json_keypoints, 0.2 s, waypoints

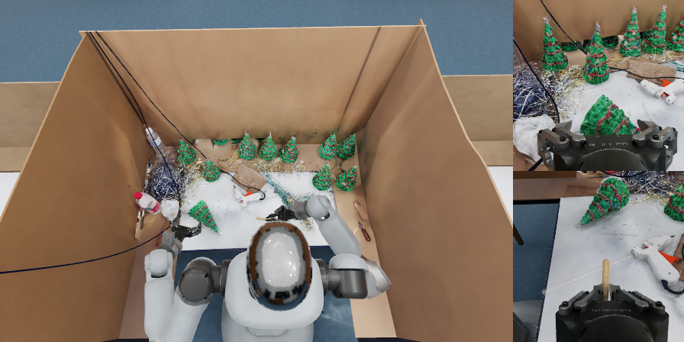R 312 5 72, 5 73 -69, 100 -7 0, 11. L 303 355 136, 79 -19 -59, -24 -97 -1, 102. Camera -93 37 1354, 46 1 -89, -1 -100 -2
{"right": {"points": [306.3, -82.6, 153.8, 296.8, 5.7, 71.6, 327.7, 3.5, 71.6]}, "left": {"points": [208.3, 377.3, 206.5, 288.0, 296.0, 134.9, 317.1, 414.2, 136.6]}}

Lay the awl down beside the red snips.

{"right": {"points": [307.7, -105.4, 155.0, 322.2, -9.0, 84.3, 341.4, -14.5, 83.5]}}
